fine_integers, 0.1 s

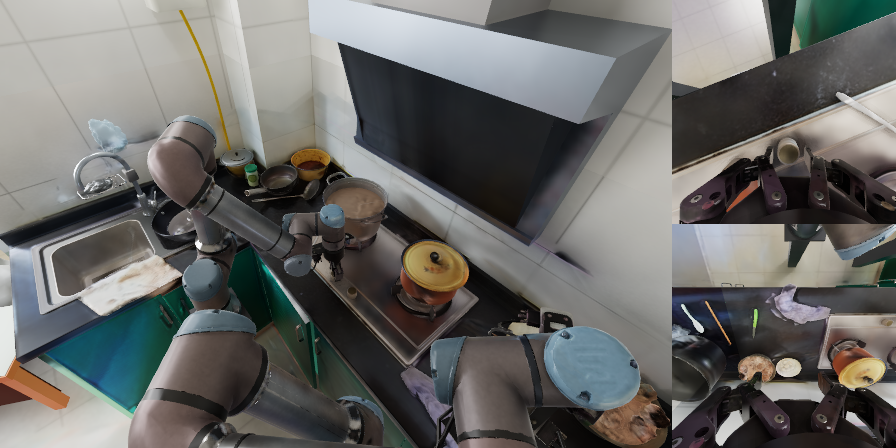R 371 -421 405, 46 -1 -89, 1 100 0, 87. L 411 211 42, 5 0 -100, 38 93 2, 52. Camera -48 -361 999, 45 56 -69, 78 -63 0
37098,-42090,40501,145,26674,-38,8729,41077,21118,4218,5983,30381,203,5213

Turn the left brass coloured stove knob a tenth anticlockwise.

37098,-42091,40503,145,26674,-39,8730,41078,21162,3093,6074,30842,44,5327
